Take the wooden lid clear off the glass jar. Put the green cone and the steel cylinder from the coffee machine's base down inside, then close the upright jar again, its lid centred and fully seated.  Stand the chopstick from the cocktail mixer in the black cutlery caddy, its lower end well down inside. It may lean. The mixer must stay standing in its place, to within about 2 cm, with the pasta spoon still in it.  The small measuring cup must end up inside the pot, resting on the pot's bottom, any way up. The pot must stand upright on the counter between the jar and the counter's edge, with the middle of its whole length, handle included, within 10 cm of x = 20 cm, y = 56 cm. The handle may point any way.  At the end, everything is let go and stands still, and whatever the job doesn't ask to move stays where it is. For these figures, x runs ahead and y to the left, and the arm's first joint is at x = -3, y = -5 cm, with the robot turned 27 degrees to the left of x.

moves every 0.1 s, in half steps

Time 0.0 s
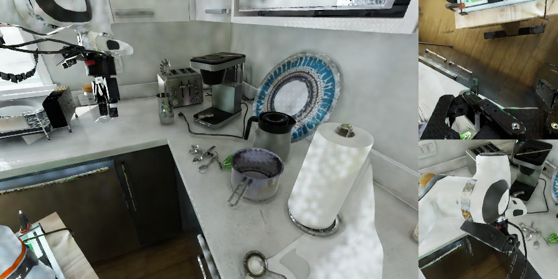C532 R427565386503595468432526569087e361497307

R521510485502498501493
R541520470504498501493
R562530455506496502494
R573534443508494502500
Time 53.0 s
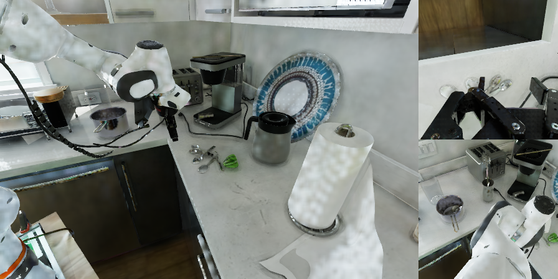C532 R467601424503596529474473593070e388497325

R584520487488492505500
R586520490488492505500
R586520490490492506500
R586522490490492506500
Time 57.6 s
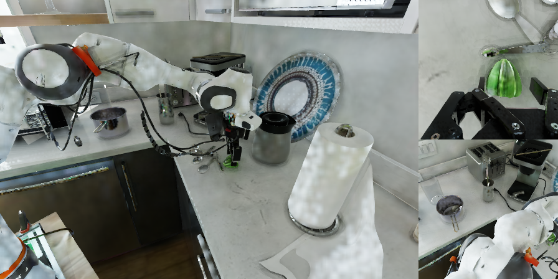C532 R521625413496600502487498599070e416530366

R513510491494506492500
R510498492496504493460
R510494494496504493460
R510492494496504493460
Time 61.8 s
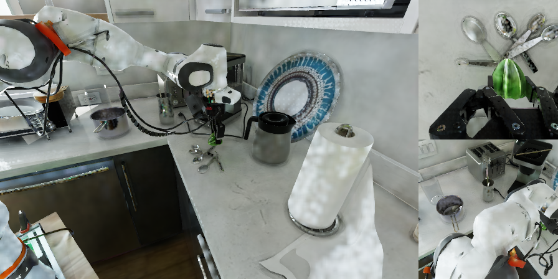C532 R505608426503600504470497595048e403517362

R406478533511474497490
R406478533514472495490
R408478535514472495490
R406480535514472495490
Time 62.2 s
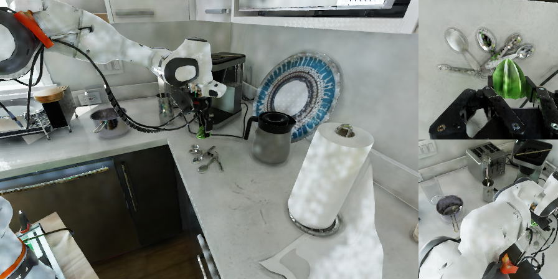C532 R493604433503600508458494591048e397512358

R406478533512472495490
R406480533512472495490
R409478531511472497490
R409480531511472497490
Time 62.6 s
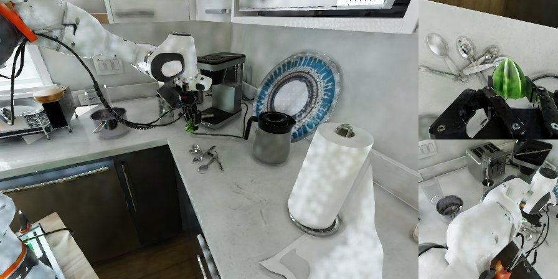C532 R481600441504599512447492584048e393507353

R411478532512472495490
R411480532512472495490
R411480532512472495490
R411480530512472495490
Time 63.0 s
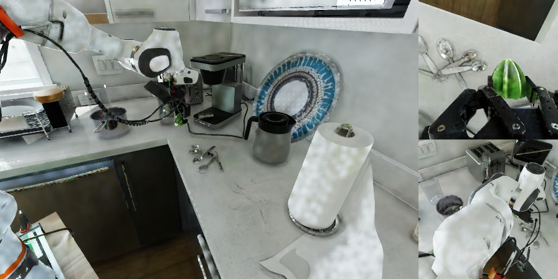C532 R469596448504599516437490577048e389504349

R411480530512470495490
R411480530512470495490
R411480530514470495490
R414480529514472495490
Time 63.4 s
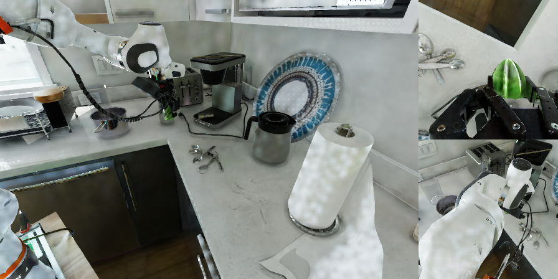C532 R457592454504598520427489567048e386502345

R414480529511472497490
R414480529511472497490
R416480529512470495490
R416482529512470495490
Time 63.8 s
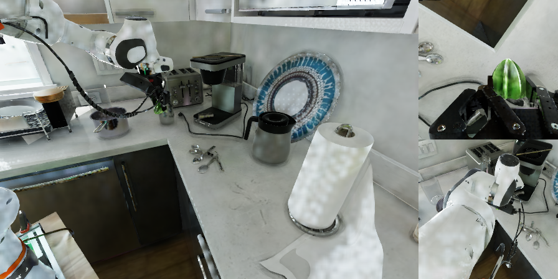C532 R445587461502597525418488556048e384501343

R416482529512472495490
R417482530512472495490
R417482532512472495490
R417482532510470494490
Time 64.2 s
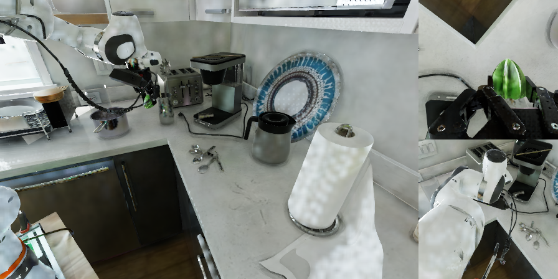C532 R432583467501596529411487545048e382500341

R419482532510470494490
R419480532510472494490
R422478535512472495490
R424478537512472495490
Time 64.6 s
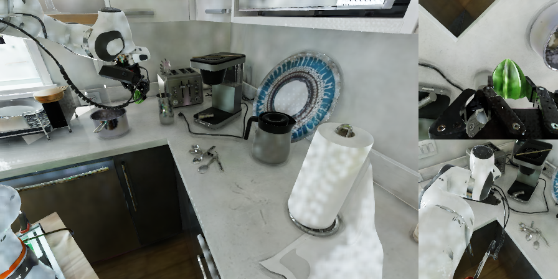C532 R421580472499595531407488533048e381500340

R423478539512472495490
R423480541512472495490
R422482543512472495490
R422484545511474497490
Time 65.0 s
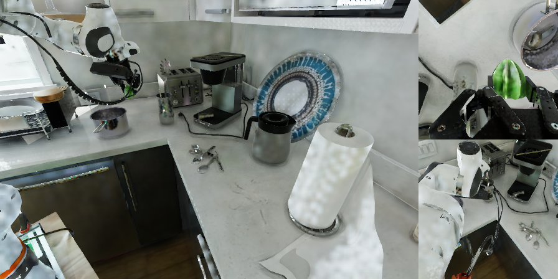C532 R408575478497594535402489519048e379500341

R421486547511474497490
R422490551511474497490
R421492555511474497490
R422498560513474499490
